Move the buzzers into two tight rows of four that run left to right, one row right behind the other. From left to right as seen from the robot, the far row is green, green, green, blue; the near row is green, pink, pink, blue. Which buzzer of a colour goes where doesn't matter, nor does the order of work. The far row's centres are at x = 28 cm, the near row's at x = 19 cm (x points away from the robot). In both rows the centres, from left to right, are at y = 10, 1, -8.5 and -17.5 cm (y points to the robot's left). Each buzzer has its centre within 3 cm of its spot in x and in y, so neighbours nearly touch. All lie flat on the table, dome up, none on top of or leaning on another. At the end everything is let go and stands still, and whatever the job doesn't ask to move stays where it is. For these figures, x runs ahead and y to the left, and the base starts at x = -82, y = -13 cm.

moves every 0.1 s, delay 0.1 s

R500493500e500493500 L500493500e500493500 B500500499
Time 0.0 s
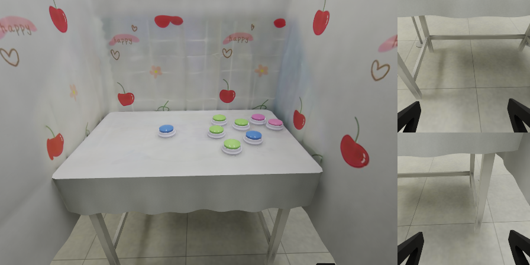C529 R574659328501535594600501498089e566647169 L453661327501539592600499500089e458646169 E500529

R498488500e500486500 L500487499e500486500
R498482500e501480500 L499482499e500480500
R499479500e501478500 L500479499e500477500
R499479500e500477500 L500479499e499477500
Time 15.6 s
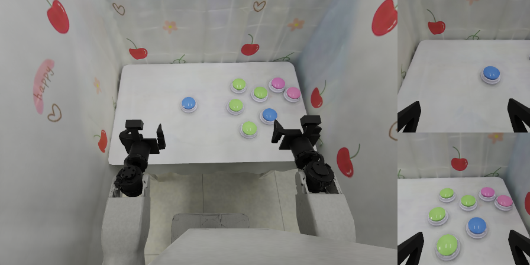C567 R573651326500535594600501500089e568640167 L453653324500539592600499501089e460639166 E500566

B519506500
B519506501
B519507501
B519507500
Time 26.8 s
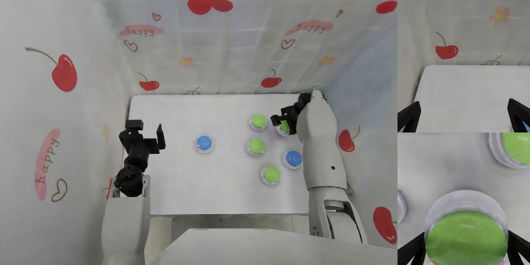C566 R600706346501600500482500598080e581644240 L454652323500539592600499501089e461638165 E500566

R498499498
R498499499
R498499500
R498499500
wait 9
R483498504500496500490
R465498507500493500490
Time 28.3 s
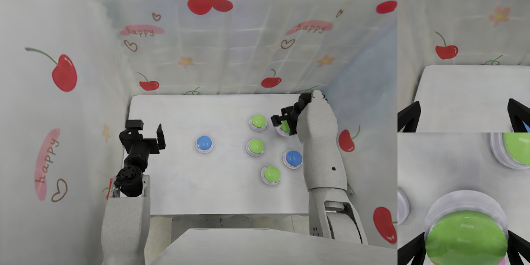C566 R600706346500600500482500598080e580644240 L454652323500539592600499501089e461638165 E500566

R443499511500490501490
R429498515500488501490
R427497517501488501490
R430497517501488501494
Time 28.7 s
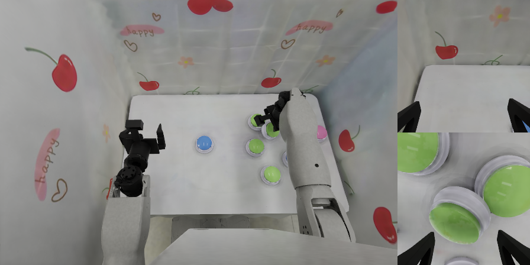C566 R578706349500600500468500595061e573644242 L454652323500539592600499501089e461638165 E500566

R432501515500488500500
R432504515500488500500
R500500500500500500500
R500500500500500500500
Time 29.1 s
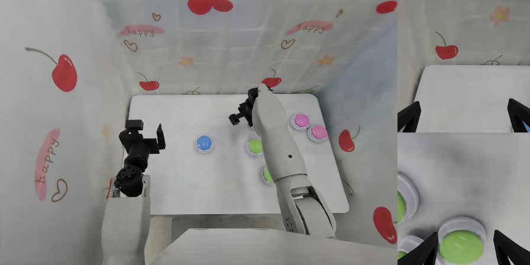C566 R552707355499600501454499589058e564642247 L454652323499539592600499501089e461638165 E500566

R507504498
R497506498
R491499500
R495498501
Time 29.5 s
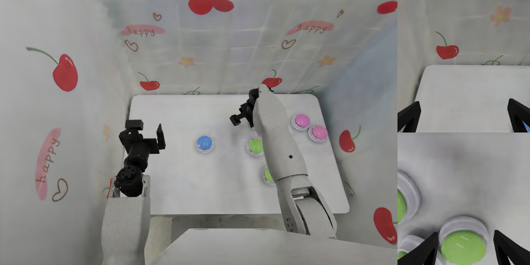C566 R556708354501600500455501589058e564642247 L454652323500539592600499501089e461638165 E500566

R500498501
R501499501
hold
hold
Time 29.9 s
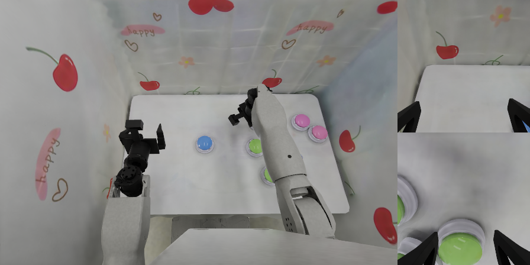C566 R555708354500600500455500589058e563642247 L454652323500539592600499501089e461638165 E500566

hold
hold
R510485498500500500532
R519470496500500500532
R540474493501500500519
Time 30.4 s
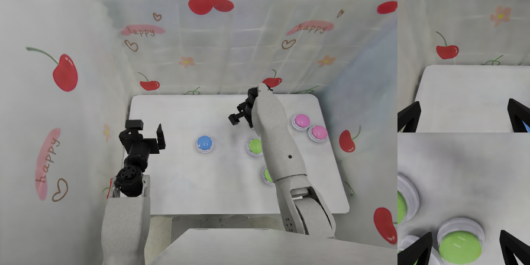C566 R555705354499600500454500589078e564642246 L454652323500539592600499501089e461638165 E500566

R562488489
R563499485e539503487
R550503484498501498500e533501488
R525501492
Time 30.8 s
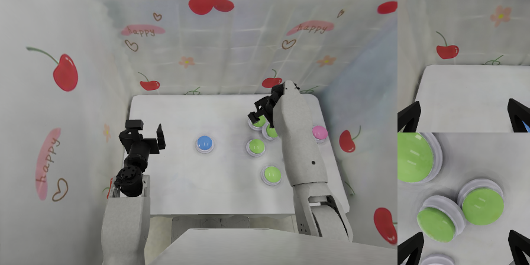C566 R576699351499600501455499589089e574643242 L454652323500539592600499501089e461638165 E500566

R505499497
R495498500
R496498500
R498499499
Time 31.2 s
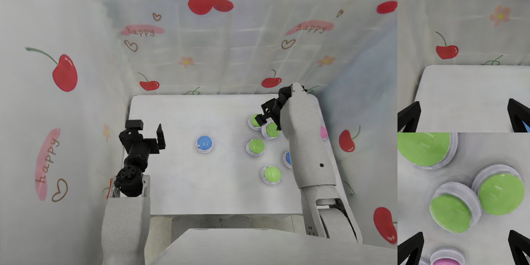C566 R580699349501600500455500589089e578644241 L454652323500539592600499501089e461638165 E500566

R499499500
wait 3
R502500497502506505500
R506500495504513509500
R511502491505519513500
R512505487505521514500
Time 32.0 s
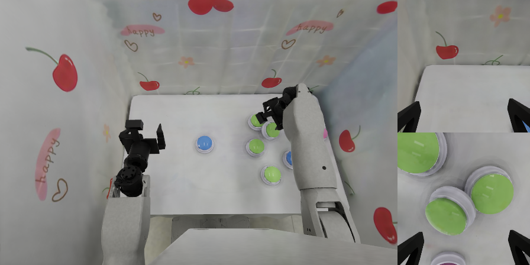C566 R580698350491599506465492593089e576644238 L454652323500539592600499501089e461638165 E500566

R512507486506522515500
R508507486506522516500
R507508487506522515500e492504475
R509509488506521514500e493503476
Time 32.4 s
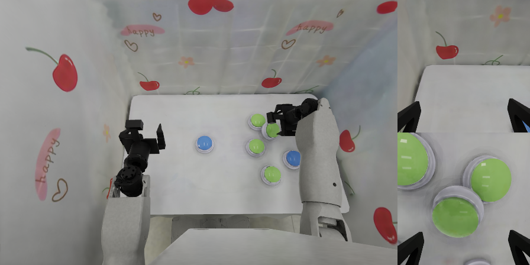C566 R585700346474594521499478598089e573646230 L454652323500539592600499501089e461638165 E500566

R508516490504514510500
R507521492502509506500
R502514496500504503500
R498504498e503499498
